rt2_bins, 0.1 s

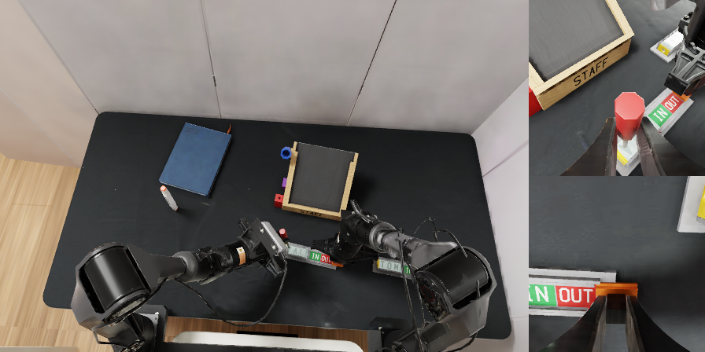R 204 -176 28, -10 -1 -99, -13 -99 2, 13. L 227 -18 113, 44 -72 -54, -79 -59 15, 14. Camera -15 18 1012, 41 2 -91, 5 -100 1

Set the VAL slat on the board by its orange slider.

0 127 131 128 127 128 128 255 128 128 128 128 127 128 255
